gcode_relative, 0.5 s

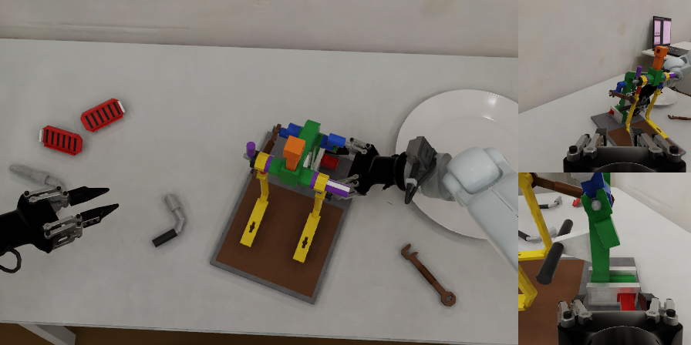R 619 -71 32, 24 80 -55, 96 -28 2, 72. L 441 252 241, 54 -76 -37, -77 -62 16, 34. Camera 113 -1 1092, 42 3 -91, 8 -100 0

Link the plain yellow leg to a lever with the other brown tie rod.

T1 G91 G1 X-9.8 Y7.2 Z-0.3 A0.1 B-0.2 C2.0 S59.6
T2 G91 G1 X0.0 Y0.0 Z0.0 A0.0 B0.0 C0.0 S34.7
